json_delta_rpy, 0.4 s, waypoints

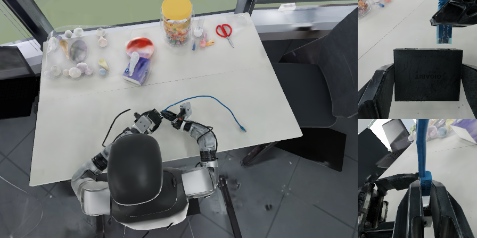R 318 -74 109, 65 76 -3, 60 -55 -58, 7. L 316 -34 81, 63 -73 -28, -78 -57 -27, 56. Camera -68 -80 900, 40 -6 -91, -17 -99 -1

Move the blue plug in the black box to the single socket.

{"right": {"position": {"x": 0.1, "y": -2.5, "z": 3.4}, "rotation": {"roll": 0.2, "pitch": -0.4, "yaw": -0.2}, "grip": 0.00}, "left": {"position": {"x": 0.0, "y": -0.1, "z": -0.2}, "rotation": {"roll": 0.1, "pitch": 0.0, "yaw": 0.0}, "grip": 0.17}}
